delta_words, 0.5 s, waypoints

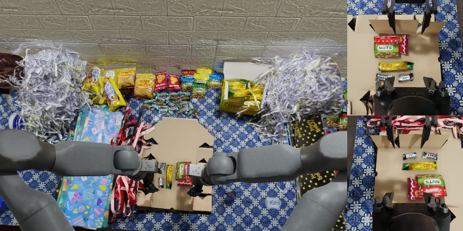R 38 1176 251, -34 94 5, 10 -1 100, 68. L -81 1174 261, 34 94 -2, -9 1 -100, 68. Camera 1262, -2 90 43, 100 2 0

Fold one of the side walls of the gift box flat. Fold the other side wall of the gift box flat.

R right 43 down 9 near 36 tipnear 1 open 1 L left 48 down 8 near 27 tipnear 1 open 1
